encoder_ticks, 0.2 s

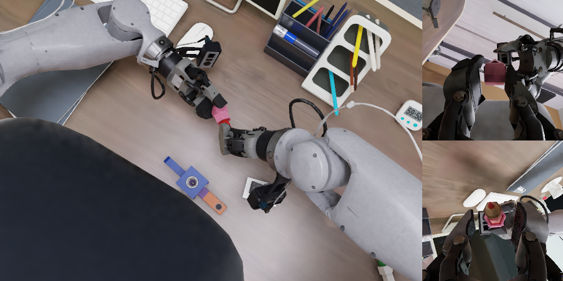R joints 29 -56 -42 -112 -139 -4 -26, 337 -2 215, -2 60 -80, -65 60 47, 45. L joints 39 -49 -21 -70 -63 0 -69, 377 58 199, -15 -98 -12, 39 -17 91, 23. Camera 194 -44 967, 15 9 -98, 54 -84 0
2381,1415,1574,771,470,2005,1757,45,2494,1485,1808,1249,1326,2044,1262,23

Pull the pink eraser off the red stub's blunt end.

2367,1520,1544,688,435,2003,1868,45,2494,1485,1808,1249,1326,2044,1262,0
